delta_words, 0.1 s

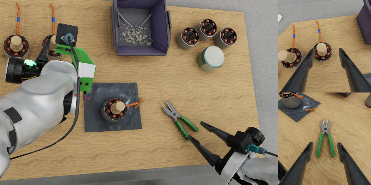R 356 651 75, -62 46 63, 71 0 70, 40. L 56 606 219, 7 59 80, 100 -1 -8, 40. Camera 712, 31 93 21, 95 -32 0

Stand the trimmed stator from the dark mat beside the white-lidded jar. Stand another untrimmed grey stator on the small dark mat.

R tipaway 0 open 1 L left 8 down 6 near 4 tipnear 2 ccw 4 open 1
